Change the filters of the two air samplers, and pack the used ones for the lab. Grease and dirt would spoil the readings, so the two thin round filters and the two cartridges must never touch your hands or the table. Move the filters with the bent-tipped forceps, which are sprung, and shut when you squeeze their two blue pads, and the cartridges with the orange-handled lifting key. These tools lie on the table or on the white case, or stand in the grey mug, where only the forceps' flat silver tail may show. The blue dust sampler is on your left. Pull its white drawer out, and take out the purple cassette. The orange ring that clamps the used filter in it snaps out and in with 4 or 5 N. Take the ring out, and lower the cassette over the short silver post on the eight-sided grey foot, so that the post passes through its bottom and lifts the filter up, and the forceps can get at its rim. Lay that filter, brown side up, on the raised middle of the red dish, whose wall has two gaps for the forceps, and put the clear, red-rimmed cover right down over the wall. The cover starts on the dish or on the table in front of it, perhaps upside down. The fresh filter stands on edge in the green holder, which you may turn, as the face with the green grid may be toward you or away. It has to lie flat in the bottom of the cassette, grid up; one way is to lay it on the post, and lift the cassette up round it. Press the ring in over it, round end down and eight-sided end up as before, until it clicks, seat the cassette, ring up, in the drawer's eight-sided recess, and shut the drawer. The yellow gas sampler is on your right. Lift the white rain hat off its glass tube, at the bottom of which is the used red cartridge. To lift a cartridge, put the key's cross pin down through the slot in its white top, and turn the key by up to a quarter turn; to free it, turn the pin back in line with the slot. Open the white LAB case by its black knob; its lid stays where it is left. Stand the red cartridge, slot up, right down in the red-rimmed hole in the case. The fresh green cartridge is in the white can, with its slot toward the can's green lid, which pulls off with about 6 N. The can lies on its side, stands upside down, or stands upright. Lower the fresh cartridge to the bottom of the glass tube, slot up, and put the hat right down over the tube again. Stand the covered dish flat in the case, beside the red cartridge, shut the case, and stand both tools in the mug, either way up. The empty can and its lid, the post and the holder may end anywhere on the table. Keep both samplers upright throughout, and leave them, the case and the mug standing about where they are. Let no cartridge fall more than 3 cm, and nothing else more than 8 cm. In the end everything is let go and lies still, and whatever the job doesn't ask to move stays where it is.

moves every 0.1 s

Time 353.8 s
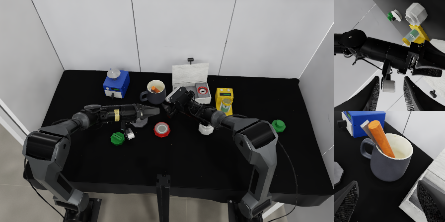C555 R501716416446546571571479567074 L490697387596520520472570565030

R498518474492499485514 L470500528500489499500
R498518473490498486514 L470499529500489499500
R498517473489497487506 L471499530500489499500
R500517474488497488511 L482499521500493499500
